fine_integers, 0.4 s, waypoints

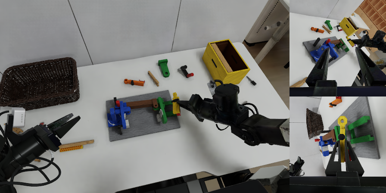R 310 -148 106, 65 58 -49, -22 -48 -85, 8. L 275 194 226, 58 -79 -18, -56 -55 62, 50. Camera 43 44 671, 49 -11 -86, -22 -98 0
31016,-14752,10623,-20463,6672,-6300,825,27532,19418,22554,18704,-2464,10895,4964

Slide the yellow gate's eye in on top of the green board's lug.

33399,-6103,16554,-17734,6784,-5061,0,26982,18556,22566,19473,323,9984,3734
